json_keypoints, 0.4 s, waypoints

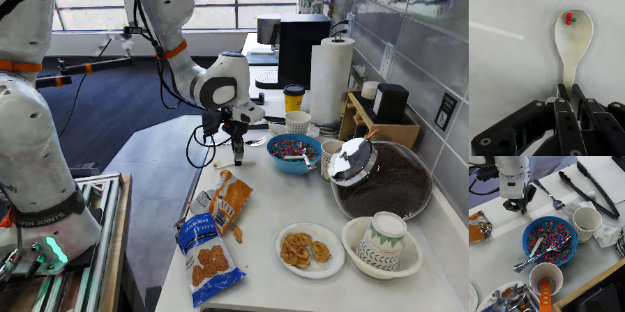R 449 238 14, 0 0 -100, 10 99 0, 11. Camera 295 -525 557, 15 82 -56, 98 -21 -4
{"arm": {"points": [449.4, 238.5, 133.7, 447.9, 222.7, 13.8, 451.0, 253.3, 13.6]}}

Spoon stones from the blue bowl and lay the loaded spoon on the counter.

{"arm": {"points": [451.5, 238.7, 133.6, 451.0, 228.4, 13.7, 452.9, 248.5, 13.6]}}
